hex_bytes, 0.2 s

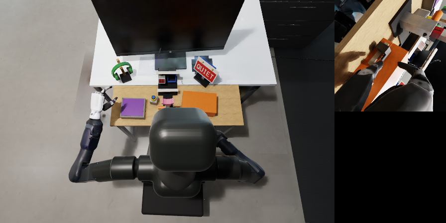R 125 1060 320, -43 55 71, -58 -78 25, 28, tips 16 93 171, 17 138 186, 0 92 117, -19 97 119, -36 103 117. L -304 893 403, 69 28 67, -25 -77 58, 58, tips -5 84 166, -4 156 177, 10 97 113, 24 100 112, 41 104 109. Camera 1138, -1 95 31, 100 1 0

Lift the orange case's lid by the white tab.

7917F172575070F97AA9C8008008008008008008008008008008008008008008008008008008008008005DC800800800800800800800800800800800800800800800
